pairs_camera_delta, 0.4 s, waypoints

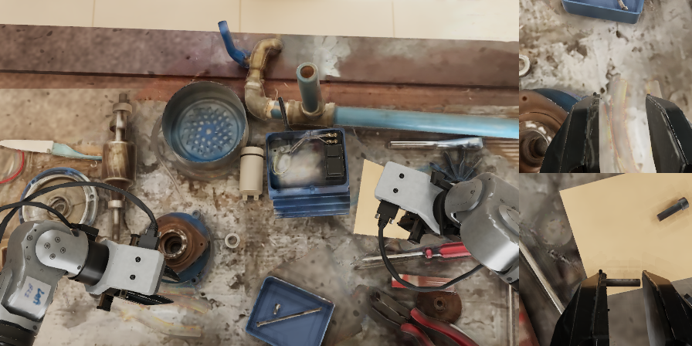R 198 57 825, -28 14 95, 41 -88 25, 18. L -114 145 772, 71 37 60, -22 92 -31, 23. Camera 862, -8 -29 -96

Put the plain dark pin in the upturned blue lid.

R: position x=-5 y=-5 z=-4 rotation rx=+0.5 ry=-1.4 rz=-1.0 grip=-18 | L: position x=+0 y=+0 z=+1 rotation rx=+0.1 ry=+0.1 rz=+0.5 grip=-1
